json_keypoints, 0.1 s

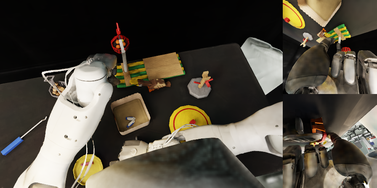R 241 95 24, -14 39 -91, -68 -71 -20, 16, tips -51 -78 198, -48 -102 197, -28 -75 100, -8 -78 94, 10 -86 82. L 547 55 167, 7 -14 -99, 99 13 5, 14, tips -44 84 192, -43 106 192, -26 77 97, -6 80 93, 13 86 84. Camera 180 34 788, 41 -8 -91, -20 -98 0
{"right": {"points": [258.1, 48.8, 133.5, 253.1, 108.0, 27.8, 228.8, 82.7, 20.8], "thumb": [-51.3, -77.9, 197.5], "index": [-48.2, -101.9, 197.3], "middle": [-28.3, -74.7, 99.6], "ring": [-8.4, -78.0, 93.6], "little": [9.9, -85.9, 81.8]}, "left": {"points": [537.9, 71.7, 285.3, 563.7, 56.8, 167.7, 529.7, 52.3, 165.9], "thumb": [-43.6, 83.7, 192.3], "index": [-42.7, 105.5, 191.9], "middle": [-25.9, 77.2, 97.3], "ring": [-5.6, 79.5, 93.1], "little": [13.2, 86.3, 83.9]}}

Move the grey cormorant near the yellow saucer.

{"right": {"points": [257.9, 47.9, 133.6, 262.0, 115.7, 30.2, 220.5, 73.3, 18.4], "thumb": [-52.1, -76.4, 198.2], "index": [-48.7, -103.1, 197.8], "ring": [-8.4, -78.1, 93.6]}, "left": {"points": [538.0, 71.8, 285.4, 564.6, 57.2, 168.0, 529.2, 52.4, 166.0], "thumb": [-43.4, 84.2, 192.0], "index": [-42.5, 105.0, 191.7]}}
